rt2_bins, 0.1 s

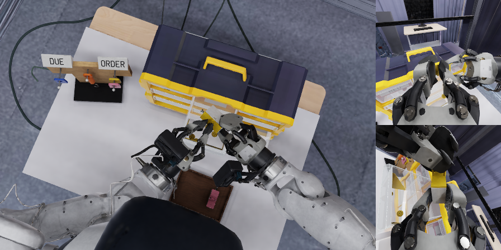R 387 -21 345, 38 92 0, 63 -26 73, 24. L 363 6 383, 92 -39 5, -39 -92 -1, 3. Camera 204 -8 1376, 14 5 -99, 36 -93 0

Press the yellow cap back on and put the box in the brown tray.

0 128 128 128 128 128 128 255 130 127 126 128 128 128 255
